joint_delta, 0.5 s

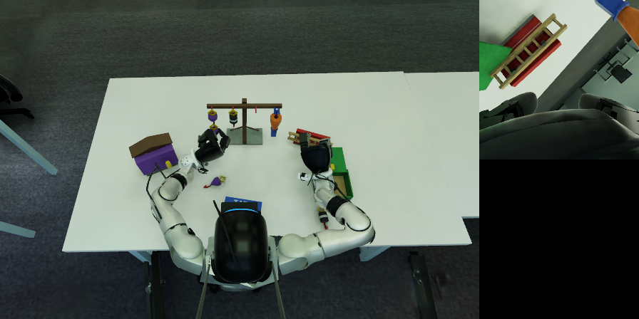R joints -71 -90 94 -20 -17 44 -51, 374 -241 195, 85 -9 -52, 45 63 63, 44, tips -30 60 130, -31 112 124, -56 44 53. L joints -74 43 -109 32 55 50 57, 448 94 157, 100 -2 -9, -2 -100 3, 29, tips 24 64 122, 29 105 124, 53 41 49. Camera -126 -10 995, 48 1 -88, 0 -100 -2

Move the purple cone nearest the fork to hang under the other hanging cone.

R500500500500500500500498t500499500i500499500 L518458515579478477537486i500500500
